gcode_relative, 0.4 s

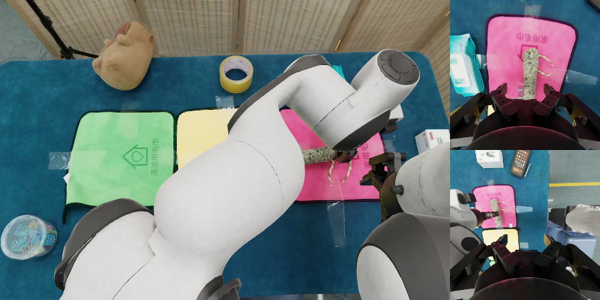R 339 -256 327, 3 1 -100, -100 2 -3, 85. L 555 -291 94, 3 0 -100, -99 -15 -3, 85. Camera 261 -25 822, 34 0 -94, 0 -100 0

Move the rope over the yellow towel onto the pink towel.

T2 G91 G1 X0.2 Y1.9 Z1.4 A0.1 B0.0 C0.1 S85.0
